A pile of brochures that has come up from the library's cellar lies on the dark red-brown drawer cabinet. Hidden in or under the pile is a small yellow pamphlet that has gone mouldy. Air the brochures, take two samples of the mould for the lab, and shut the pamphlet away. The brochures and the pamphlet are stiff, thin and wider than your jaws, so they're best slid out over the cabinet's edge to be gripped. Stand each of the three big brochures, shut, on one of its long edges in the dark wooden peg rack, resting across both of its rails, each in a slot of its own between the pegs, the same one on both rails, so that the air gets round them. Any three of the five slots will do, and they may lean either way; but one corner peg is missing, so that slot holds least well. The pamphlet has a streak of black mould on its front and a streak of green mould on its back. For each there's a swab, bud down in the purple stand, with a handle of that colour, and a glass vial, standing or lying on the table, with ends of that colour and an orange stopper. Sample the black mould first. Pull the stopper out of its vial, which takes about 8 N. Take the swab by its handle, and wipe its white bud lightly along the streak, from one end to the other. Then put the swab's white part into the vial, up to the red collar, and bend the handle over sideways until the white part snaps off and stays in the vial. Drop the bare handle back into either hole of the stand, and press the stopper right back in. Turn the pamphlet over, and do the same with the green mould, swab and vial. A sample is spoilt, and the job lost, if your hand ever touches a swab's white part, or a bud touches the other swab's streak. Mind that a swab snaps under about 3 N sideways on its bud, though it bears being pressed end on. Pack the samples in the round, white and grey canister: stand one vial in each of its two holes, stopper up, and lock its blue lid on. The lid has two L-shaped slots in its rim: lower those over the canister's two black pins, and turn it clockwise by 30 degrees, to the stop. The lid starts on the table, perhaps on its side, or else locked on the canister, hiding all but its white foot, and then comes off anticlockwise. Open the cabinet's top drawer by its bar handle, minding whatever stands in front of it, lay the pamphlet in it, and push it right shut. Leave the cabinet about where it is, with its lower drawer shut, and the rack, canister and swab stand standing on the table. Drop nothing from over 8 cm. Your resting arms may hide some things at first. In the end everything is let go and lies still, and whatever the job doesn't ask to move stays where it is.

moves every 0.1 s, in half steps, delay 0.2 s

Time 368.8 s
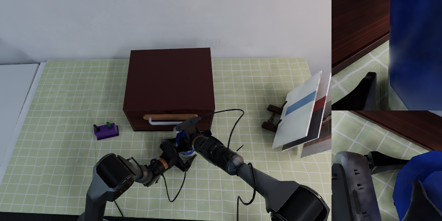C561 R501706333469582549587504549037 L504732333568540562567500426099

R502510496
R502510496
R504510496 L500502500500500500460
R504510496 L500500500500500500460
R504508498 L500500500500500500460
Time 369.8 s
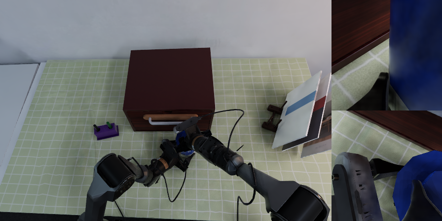C561 R501706333469582549587504548037 L504732333567541562568500426080

R504508498
R504508496
R502508496
R502508496
R504508498498506498490
R504508498498510498490
R504506498498518498490
R504506500498524498490
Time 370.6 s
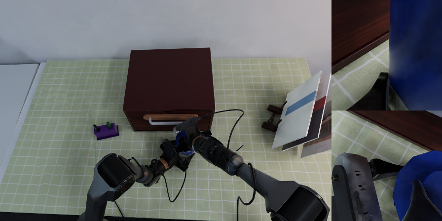C561 R501706333470581549588504548037 L504732333567540562568500427080

R504506500498528498490
R504504502498530498490
R504504500498532498490
R504504500498532500490
R504504500498532500490
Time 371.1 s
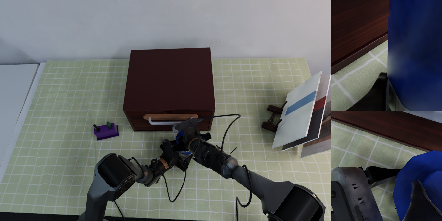C561 R501706334478581554594504533037 L504732333567540562568500427080

R504504500496532500490
R504504500496532500490
R502504500498532500490
R502504500498534500490
R502504500498534502490
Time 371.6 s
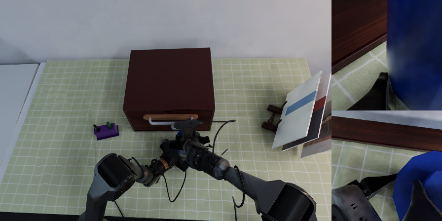C561 R502706334489581557599504514037 L504732333567540562568500427080

R502502500498532502490
R502504500498530502490
R500504500498526500490
R500504500498522502490
R500504498496520506490
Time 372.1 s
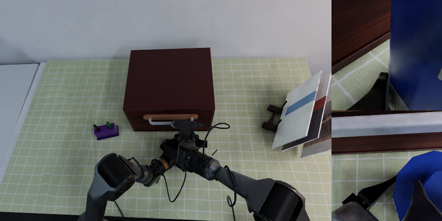C561 R502706334501581559600502496037 L504732333567540562568500427080

R500504498496520508490
R500504496497518510490
R500504498497518510490
R500502498497514510490
R498502498497512510490
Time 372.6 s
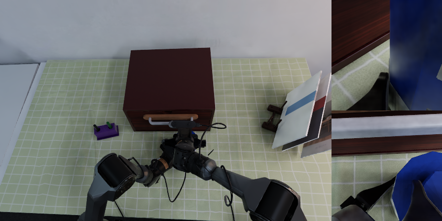C561 R502706334504580559600499494036 L504732333567540562568500427080

R498500498499510510490
R498500500499508510490
R498500498499508510490
R500498498497508510490
R500500498497508510490
R500500498499506510490
R500498500499506510490
R498500498496506508490
R498498498496506508490
R498498500498506508490
R498498500498506508521 L500500500498500500521
R498498500498506508521 L500500500498500500521
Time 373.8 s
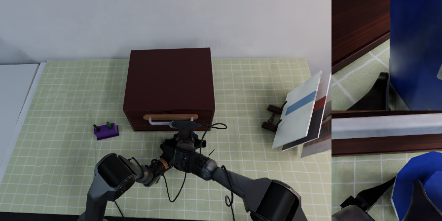C561 R502706334504580559600500494036 L504732333567540562568500427080

R498498498498506508516 L500500500498500498516
R496492500498504506500 L500498500496498496500
R498490498498504506500 L500498500496498494500
R498486496498504506500 L498496500496498494500
R497472486498504506500 L485494489494498494500
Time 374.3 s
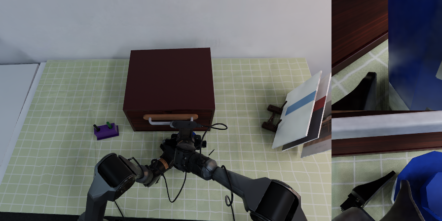C561 R502707334504581559600501493055 L504732333567541562567503426099

R495458476498504506500 L475492479494496494500
R496436464500502506500 L460484466496496492500
R494412456502500508500 L450474459497496490500
R492424470504500508500 L464476472499496490500
R493424474504500508540 L469470478497496490500
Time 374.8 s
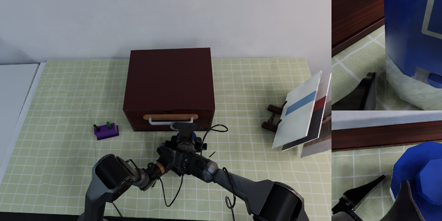C561 R502704330504582557600501491055 L499733328567543561566503425099

R495426478502498508540 L473464481496496492500
R495424478503498510528 L471464480496496492500
R495434482503498510509 L475466483494496496500
R495446486502498508500 L477470487490496499500
R495456490502498506500 L481472491490494499500
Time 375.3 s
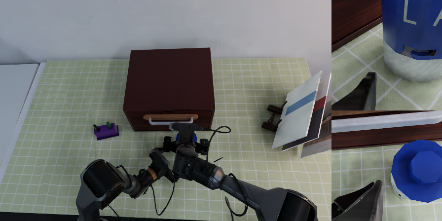C561 R502693325502581558600503492098 L493728322567542561566503425099

R496460492502500506500 L484478493490494499500
R496462494502500508500 L486480495490494497500
R496464494502500508500 L490484497492494496500
R496466496502500508500 L490484497492496496500
R496468496502498508500 L490484497492494496500
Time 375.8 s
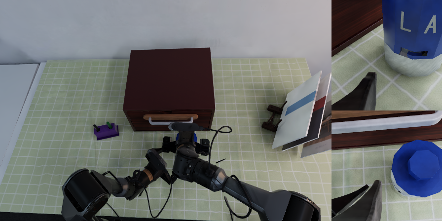C561 R502690324502581558600503492099 L490724319566546560566504425099

R496470496502498508500 L490482497492494496500
R496470496502500508500 L492486498492494494500
R498472498502500506500 L492492502492494494500
R498472498502500506500 L494494502492494492500
R496472498502500506500 L496494502494494492500
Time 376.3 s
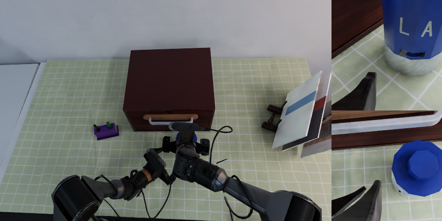C561 R502689324501581558600504492099 L489721318565548559565504424099

R496472498502500506500 L496494504494494492500
R496472498502500508500 L496494504494494492500
R496474496502498508500 L496494504494494492500
R496474498502498506500 L496494504494494492500
R496474496502500506500 L496492504494494492500
R498476496502500506500 L496492504494494492500
R496476498502500506500 L496494504496494492500
R496476498502500508500 L496494504496494492500
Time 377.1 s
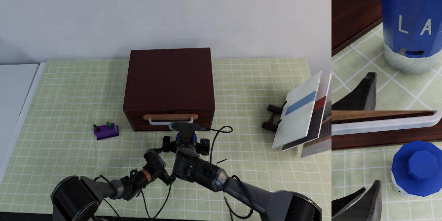C561 R502689324502581558600504492099 L489722318565549558565504424099

R496476498502500506500 L498492504496494492500
R498476498502500506500 L498492504496494492500
R498476498502500506500 L498492506496494492500
R496476498502500506500 L496492506496494492500
R496476498502500506500 L496492506495494490500
R496476498502500506500 L498492506496494492500
R496474498502500508500 L498492506496494492500
R496474498502500508500 L498492504496494492500
R496478498502500506500 L498492504496494492500
R496480498 L498492506496494492500
R496480498 L496492506496494492500
R498480498 L496492506496494492500
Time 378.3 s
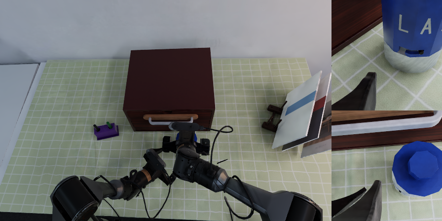C561 R501688324501581558600504492099 L489722318565549558565504424099

R498480498 L498492506496494492500
R498484498 L498492504496494492500
R498486498 L498492506496494492500
R498486498 L498492506496494492500
R498488498 L498492506495494490500
R500488500 L498492506496494492500
R500488500 L498492506496494492500
R500490508502498502500 L498492506496494492500
R499490516504496502500 L498492506496494492500
R500494538510492499500 L498492504496494492500
R501496560514490497500 L498492504496494492500
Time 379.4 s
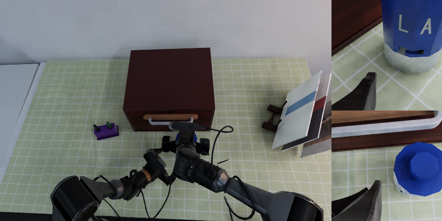C561 R501687324500581559600505493099 L489722318565549558565504424099

R500500578520486495500 L498492506496494492500
R499506586522484493500 L496492506496494492500
R499506582520484493500 L496492506496494492500
R498508576518486493500 L498492506496494492500
R499510562512488495500 L498492506496494492500
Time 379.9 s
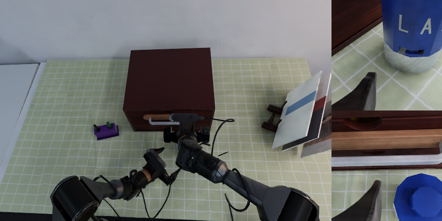C561 R502688336498575566600503500099 L489722318565549558565504424099

R497510550508492498500 L498492506496494492500
R496504540506494500500 L498492506496494492500
R496500534506496502500 L498492504496494492500
R498494532506498502500 L498492506496494492500
R500490530 L498492506496494492500
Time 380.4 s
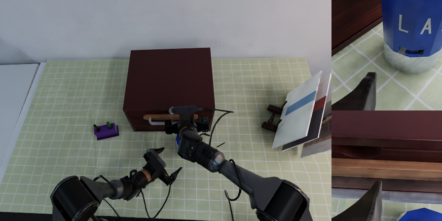C561 R502692346497572570600500505099 L489722318565549558565504424099

R499490526 L496492506495494490500
R499490522 L498492506495494490500
R497492516 L498492506496494492500
R499492514 L498494504496494492500
R499492510 L498492504496494492500
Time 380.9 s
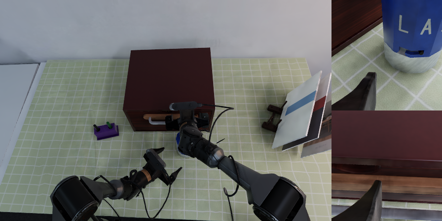C561 R502692350497571571600500505099 L489721318565549558565504424099

R496492506 L498492504496494492500
R496492500 L496494506494494492500
R496490492 L496494506494494492500
R495488478 L498494506496494492500
R496482468500498502500 L498492504496494492500
R497470454 L498492506496494492500
R501458448 L498494506496494492500
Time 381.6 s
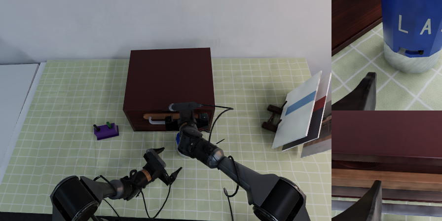C561 R502692348496571571600499506099 L489722318565549558565504424099

R505454442 L496492506496494492500
R505454442 L498492506496494492500
R505464454 L498494504494494492500
R504474466 L498494504496494492500
R505486480 L498492506496494492500
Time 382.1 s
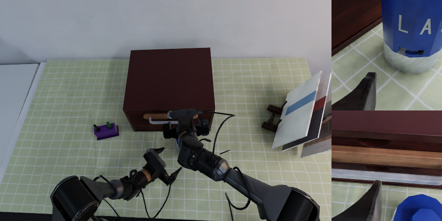C561 R501684338495570571600499508099 L489722318565549558565504424099

R503492488 L498492506496494492500
R504496494 L496494506496494492500
R504496496 L498492506496494492500
R504496496 L498492504496494492500
R504496496 L498492504496494492500
R504496496 L496492506496494492500
R504496496 L496492506494492492500
R504496496 L498492506494494492500
R504496496 L498492506496494492500
L498492506495494490500
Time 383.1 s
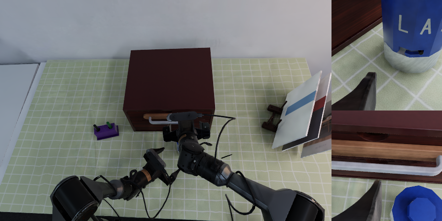C561 R501682335496570571600499507099 L489722318565549558565504424099

L498492506495494490500
L498492506495494490500
L498492506495494490500
L498492506496494492500
L498492506496494492500
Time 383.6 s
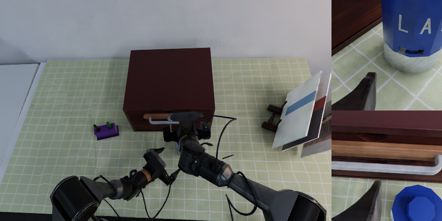C561 R502681335495570571600500506099 L489722318565549558565504424099

L498494506496494492500
L498494504496494492500
L498494504496494492500
L498492506496494492500
L496492506496492492500
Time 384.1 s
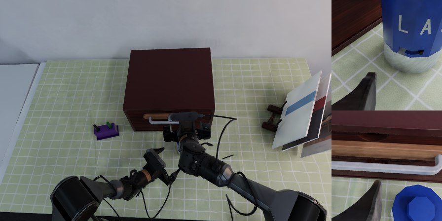C561 R502681335495570571600500506099 L489721318565549558565504424099

L496494506494494492500
L496494506494494492500
L498494506496494492500
L498492506496494492500
L498492506496494492500
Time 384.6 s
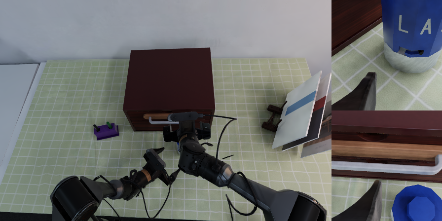C561 R502681335495570571600500506099 L489722318565549558565504424099

L498494504496494492500
L498492504496494492500
L498492506496494492500
L496492506495492490500
L496492506495492490500
L496492506496494492500
L498494506496494492500
L498494506496494492500
L498492506496494492500
done
